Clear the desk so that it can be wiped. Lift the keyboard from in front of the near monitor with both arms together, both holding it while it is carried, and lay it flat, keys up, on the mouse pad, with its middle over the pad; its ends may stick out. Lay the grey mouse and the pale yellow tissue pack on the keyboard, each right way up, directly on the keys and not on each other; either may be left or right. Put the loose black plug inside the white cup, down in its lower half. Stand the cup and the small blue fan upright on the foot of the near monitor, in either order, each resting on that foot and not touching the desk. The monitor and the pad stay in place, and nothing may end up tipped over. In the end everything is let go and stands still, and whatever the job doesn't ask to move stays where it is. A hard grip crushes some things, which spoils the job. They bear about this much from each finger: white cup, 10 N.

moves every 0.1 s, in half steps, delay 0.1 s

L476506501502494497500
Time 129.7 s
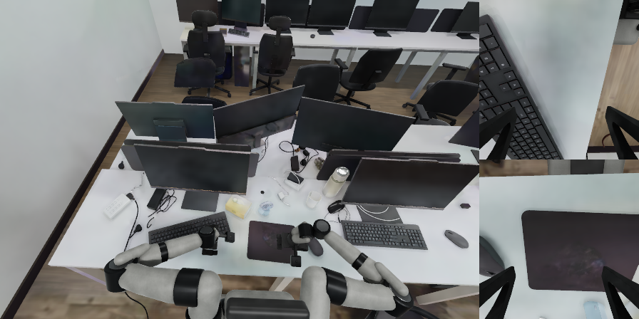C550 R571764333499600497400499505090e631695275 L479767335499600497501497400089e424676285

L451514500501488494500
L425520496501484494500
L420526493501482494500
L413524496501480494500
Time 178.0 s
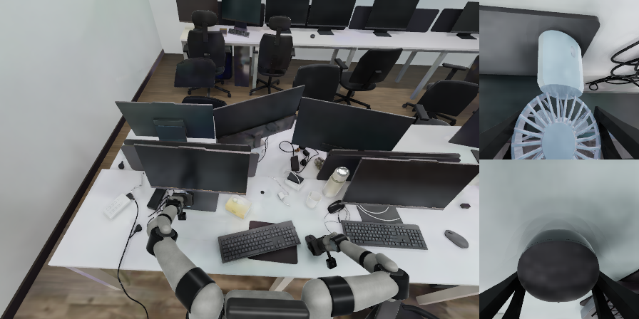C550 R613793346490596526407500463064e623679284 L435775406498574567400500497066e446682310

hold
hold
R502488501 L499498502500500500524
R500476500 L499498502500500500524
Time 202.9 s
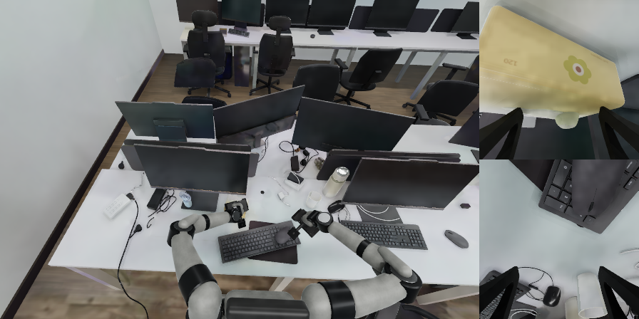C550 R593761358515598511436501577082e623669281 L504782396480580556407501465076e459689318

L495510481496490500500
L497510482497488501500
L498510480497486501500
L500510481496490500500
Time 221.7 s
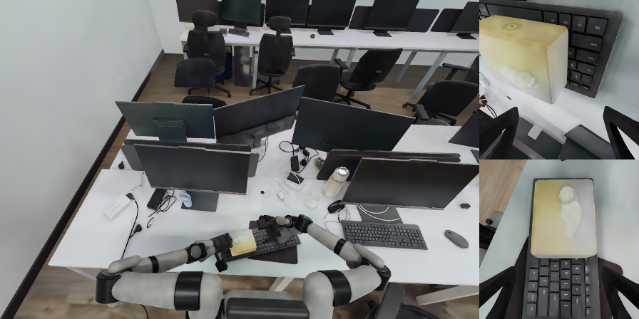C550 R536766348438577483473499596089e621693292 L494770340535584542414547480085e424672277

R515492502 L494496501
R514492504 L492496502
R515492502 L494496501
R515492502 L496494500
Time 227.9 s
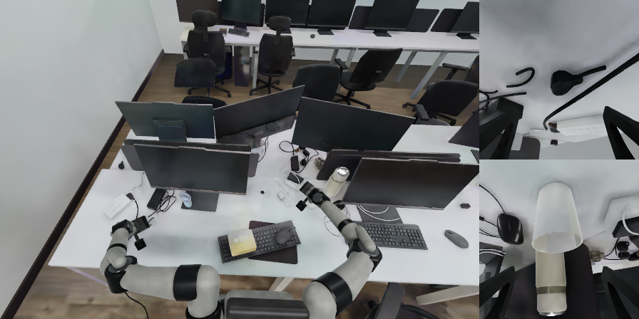C550 R617759405543581541434497575089e612683303 L377779360477590536417501445085e423682286

R500500504500496496500e496500502
R491506499
R491508499
R491508499
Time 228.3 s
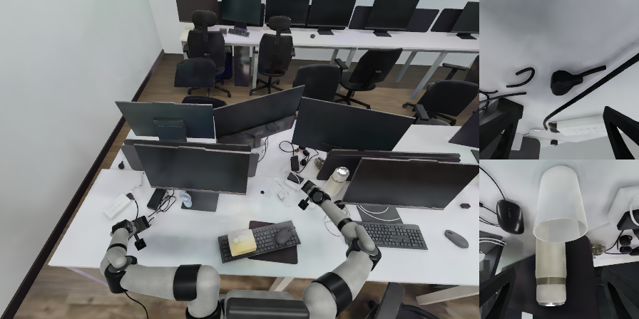C550 R619758406546578542433500574089e611682303 L377779360477590536417501445085e423682286

R491508499
R491508499
R494506499
R496504500
R497502498
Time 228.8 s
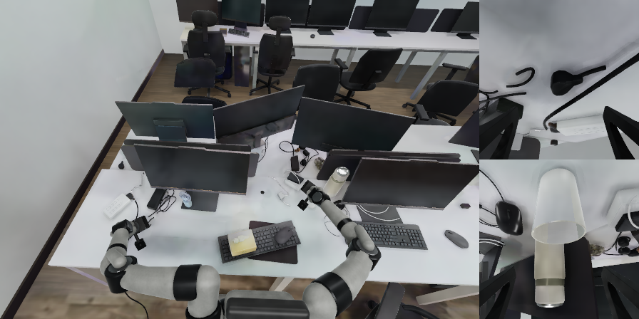C550 R618758406545578542432500573089e611683304 L377779360477590536417501445085e423682286

hold
hold
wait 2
R502512504499502502500
R507522507499504502500
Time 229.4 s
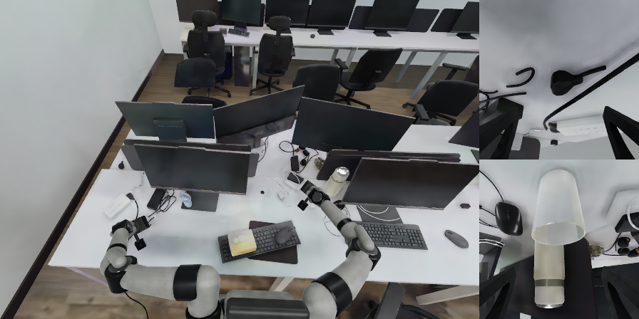C550 R618759406545579542432500573089e611683304 L377779360477590536417501445085e423682286

R508528510500508500500
R504530505500506500500
R503530507500506500500
R509526508500508500500
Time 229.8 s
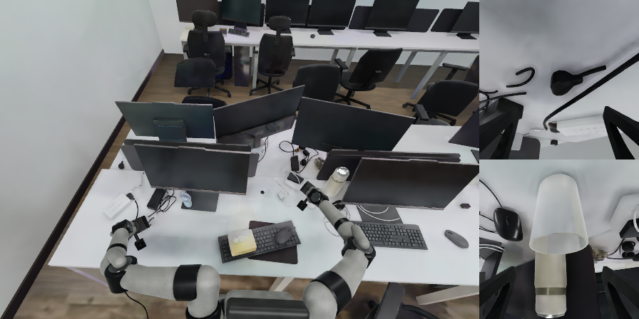C550 R619764407546579540434500575089e609686306 L377779360477590536417501445085e423682286

R510524511502508501500
R505524508502506501500
R503520507
R504518505
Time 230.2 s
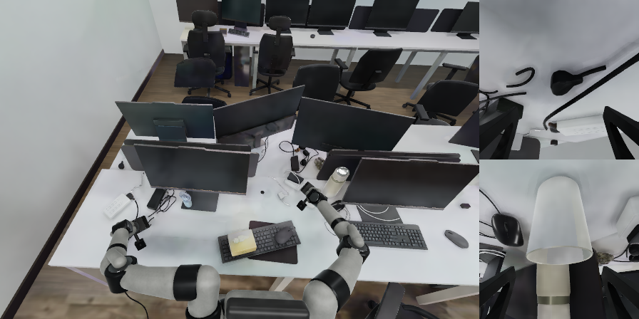C550 R621767409548579539437500577089e607689308 L377779360477590536417501445085e423682286

R506516506
R504516505
R502516504
R501516503
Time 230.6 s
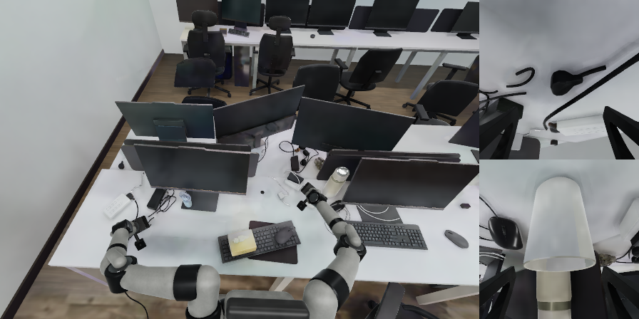C550 R622770410548579539437500578089e605691309 L377779360477590536417501445085e423682286

R501516503
R502516501
R502514501
R502514501
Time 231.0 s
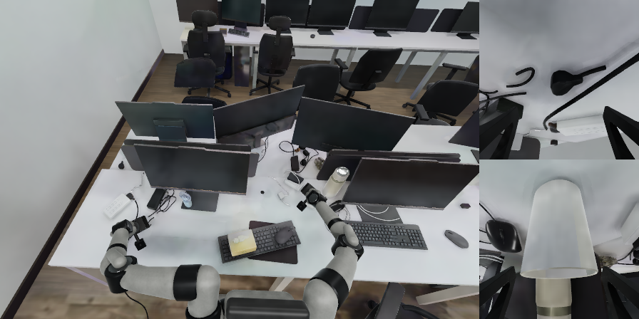C550 R623772410548579539438500578089e604693310 L377779360477590536417501445085e423682286

R501512503
R501514503
R499514502
R500514500
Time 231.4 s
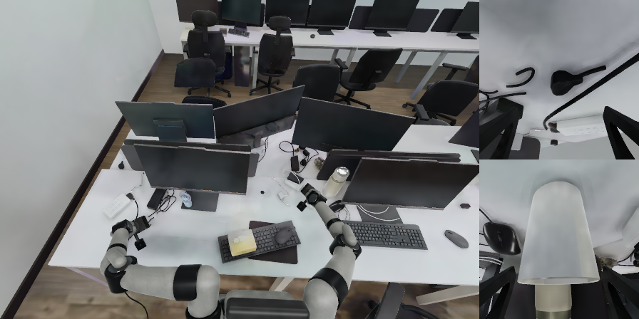C550 R623774411548579539438499578089e603694311 L377779360477590536417501445085e423682286

R502514501
R503514502
R502514501
R498512499499502502495
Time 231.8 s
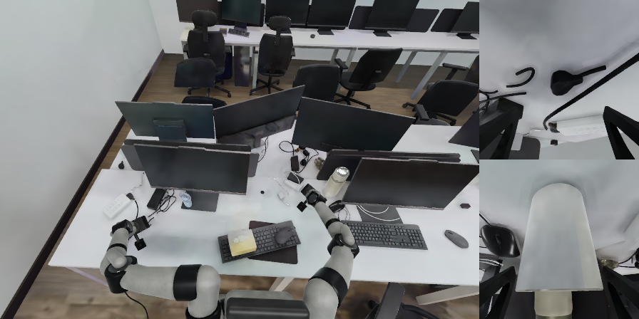C550 R624776411548579539438499578089e602695312 L377779360477590536417501445085e423682286

R498508499499502502495
R498504499500502500495
R500504500500502500495
R501504498498502499495
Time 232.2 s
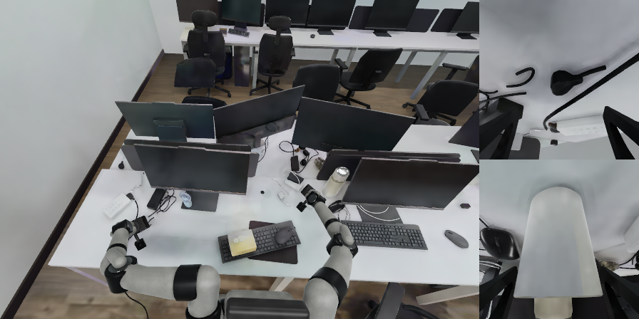C550 R623776411548579539438499578081e601696312 L377779360477590536417501445085e423682286

R501504498498500499495
R501502498500500500495
R504502498500502500495
R504502498500502500495
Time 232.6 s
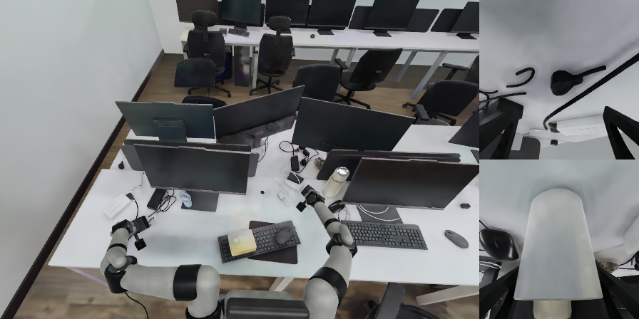C550 R623777411548579539438500578073e601696312 L377779360477590536417501445085e423682286

R503500499500500500495
R503498499500500500495
hold
hold
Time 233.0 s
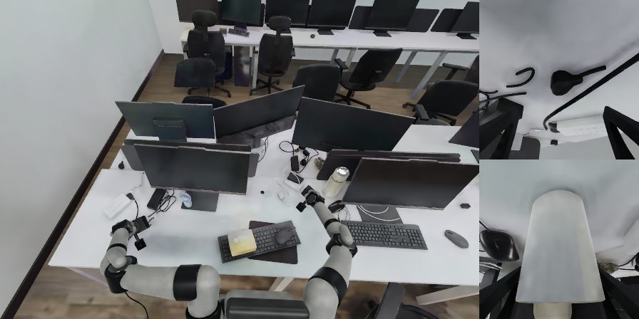C550 R623777411548579539438499578072e601696312 L377779360477590536417501445085e423682286

R502498501500500500508
hold
hold
hold
